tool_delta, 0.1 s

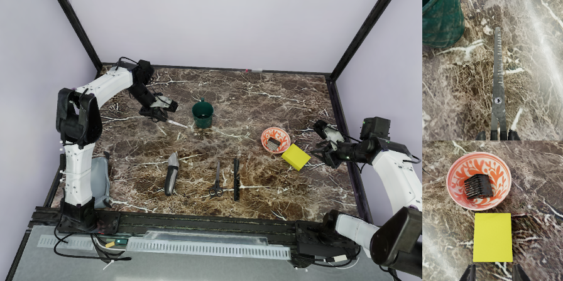R 374 732 363, -46 77 45, 71 2 70, 32. L -181 795 534, 47 87 -18, -34 -1 -94, 19. Camera 866, 1 88 48, 100 -1 0

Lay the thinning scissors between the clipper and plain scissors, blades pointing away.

R500500500500500500499 L545538447511500481481
